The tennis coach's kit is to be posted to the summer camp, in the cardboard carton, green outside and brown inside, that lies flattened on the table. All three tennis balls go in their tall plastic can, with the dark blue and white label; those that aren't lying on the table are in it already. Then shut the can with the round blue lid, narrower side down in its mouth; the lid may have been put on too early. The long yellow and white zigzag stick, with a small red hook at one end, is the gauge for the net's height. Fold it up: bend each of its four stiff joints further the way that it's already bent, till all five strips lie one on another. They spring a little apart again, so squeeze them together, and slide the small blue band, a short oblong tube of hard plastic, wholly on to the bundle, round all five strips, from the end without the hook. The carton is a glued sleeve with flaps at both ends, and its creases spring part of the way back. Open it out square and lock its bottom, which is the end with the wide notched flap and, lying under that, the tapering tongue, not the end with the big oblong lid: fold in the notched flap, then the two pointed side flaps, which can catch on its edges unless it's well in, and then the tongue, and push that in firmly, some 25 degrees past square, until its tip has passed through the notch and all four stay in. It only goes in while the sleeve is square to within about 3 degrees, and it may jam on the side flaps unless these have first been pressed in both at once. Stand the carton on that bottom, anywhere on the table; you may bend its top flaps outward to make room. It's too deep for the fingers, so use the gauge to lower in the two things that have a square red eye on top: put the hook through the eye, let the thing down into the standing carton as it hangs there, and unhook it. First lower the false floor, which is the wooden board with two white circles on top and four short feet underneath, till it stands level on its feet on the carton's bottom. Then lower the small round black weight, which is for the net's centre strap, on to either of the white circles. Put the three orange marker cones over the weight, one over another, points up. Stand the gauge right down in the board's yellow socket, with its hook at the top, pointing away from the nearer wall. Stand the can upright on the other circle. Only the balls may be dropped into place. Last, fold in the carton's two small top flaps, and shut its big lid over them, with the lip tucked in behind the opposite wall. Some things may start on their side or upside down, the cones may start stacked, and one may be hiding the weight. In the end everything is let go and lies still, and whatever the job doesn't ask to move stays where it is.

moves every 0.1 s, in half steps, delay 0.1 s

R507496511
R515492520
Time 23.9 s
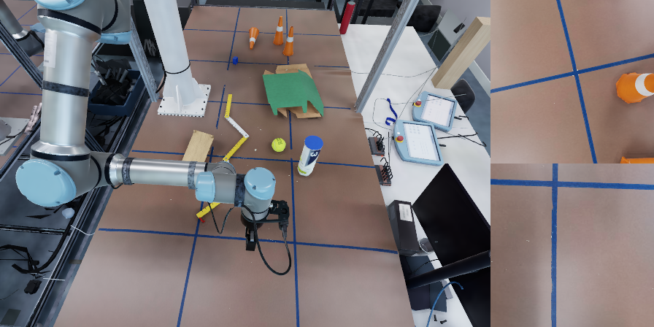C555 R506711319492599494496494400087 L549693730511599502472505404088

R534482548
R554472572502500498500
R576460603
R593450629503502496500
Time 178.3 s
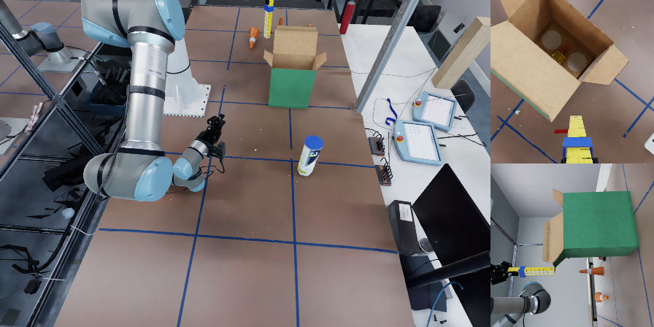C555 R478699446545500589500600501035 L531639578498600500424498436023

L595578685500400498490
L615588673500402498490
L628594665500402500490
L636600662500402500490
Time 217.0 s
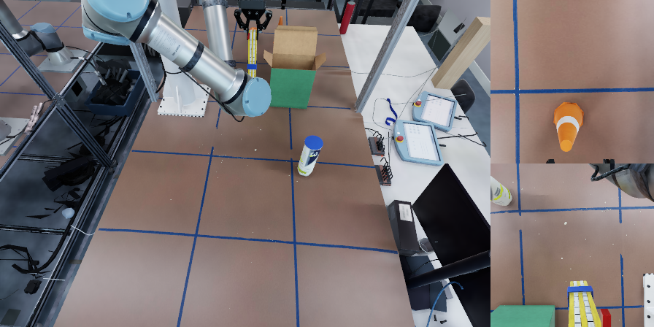C555 R509631484500600500400500509032 L563695690500600500491500400050

L498552516
L499532506
L500516502
L500508500
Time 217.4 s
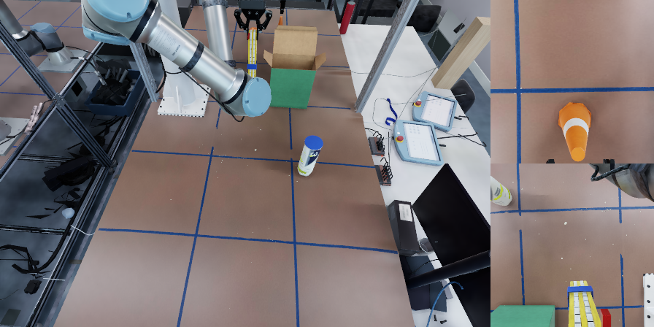C555 R509631484500600500400500509032 L562701692500600500491500400050

hold
hold
hold
hold
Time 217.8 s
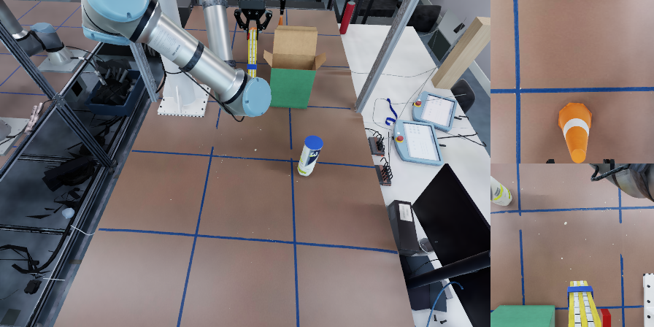C555 R509631484500600500400500509032 L562701692500600500491500400050

hold
L502510500
L504522498
L504540498
L502556498
L502556500
L500554500
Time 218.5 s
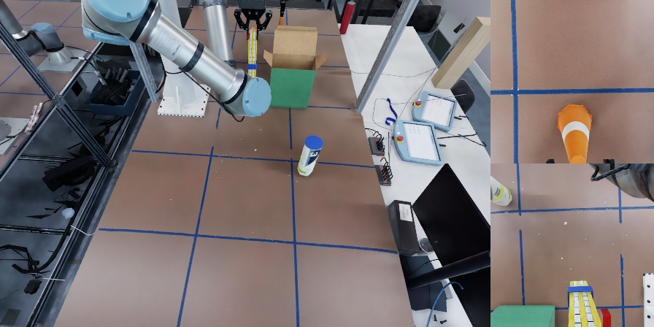C555 R509631484500600500400500509032 L563706692500600500491500400050

L500538500
L500524500
L500512500500500500460
L500506500500500500460
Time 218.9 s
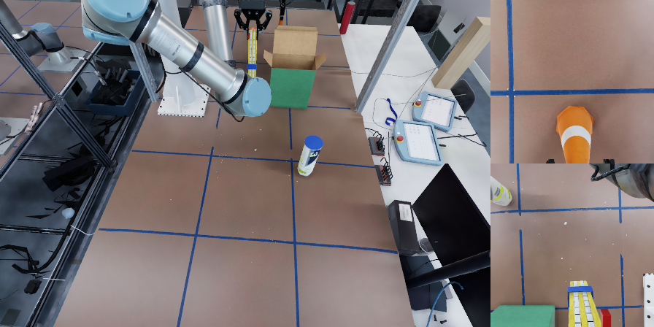C555 R509631484500600500400500509032 L563710692500600500491500400050

L500502500500500500460
hold
L500500500500500500460
L500500500500500500473
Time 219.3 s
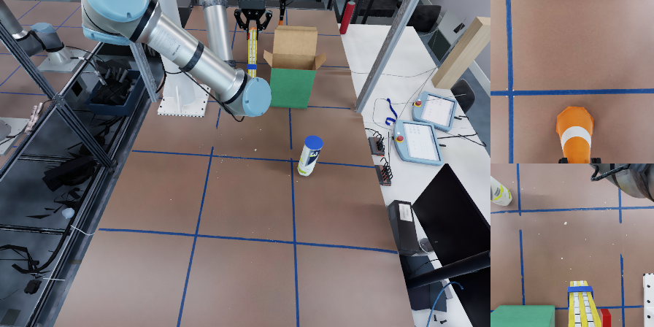C555 R509631484500600500400500509032 L563711692500600500491500400021

L500500500500500500479
L500500500500500500479
L500484500500500500479
L500470500
L503444494
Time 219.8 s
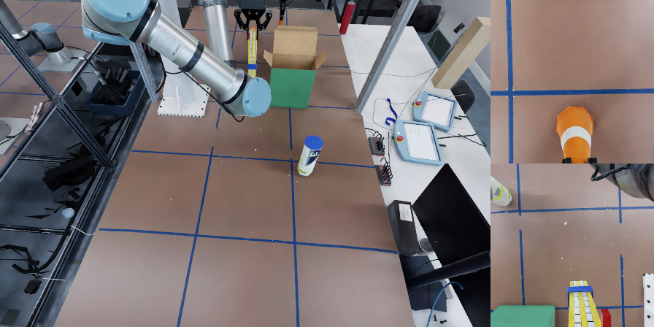C555 R509631484500600500400500509032 L563710692500600500491500400021

L506420487
L521410457
L533406429
L551402393
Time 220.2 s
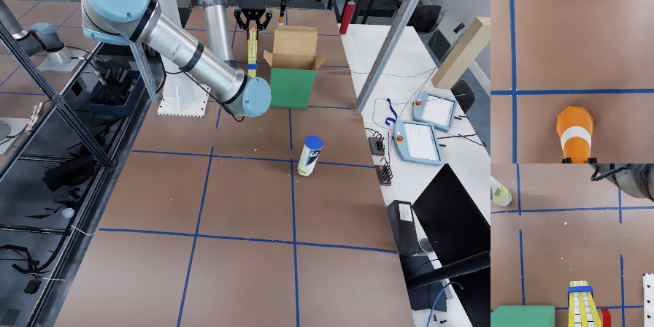C555 R509631484500600500400500509032 L564702689500600500491500400021

L563398363
L572394341
L579390328
L580390320
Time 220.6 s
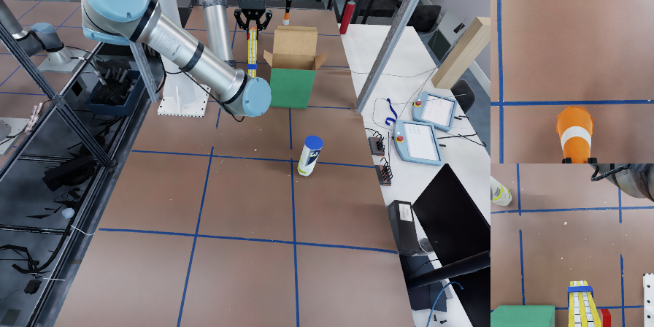C555 R509631484500600500400500509032 L572690673500600500491500400021

L581388316
L581390316500502500490
L583388316
L583388316
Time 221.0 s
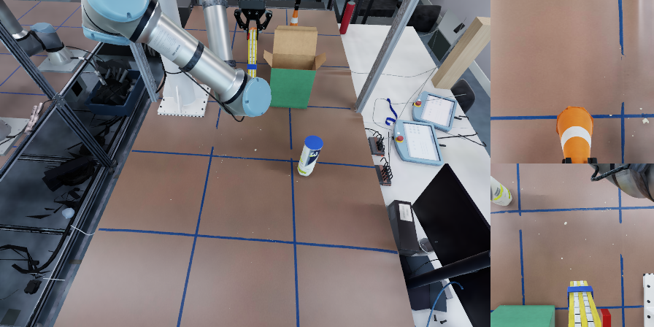C555 R509631484500600500400500509032 L582677651500600500491500400021

L583388316
L581388316
L581388316
L581388316
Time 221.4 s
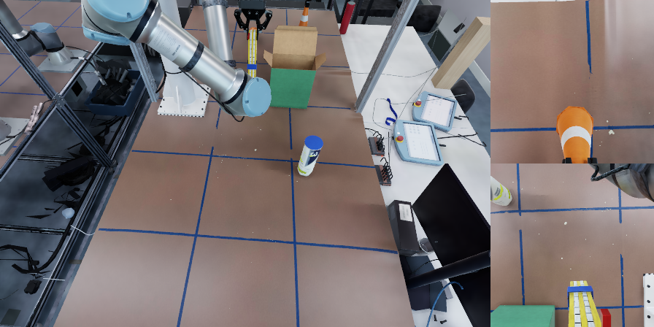C555 R509631484500600500400500509032 L592664629500600500490500400021

L581388316500502500490
L581388314
L581388314
L572390311
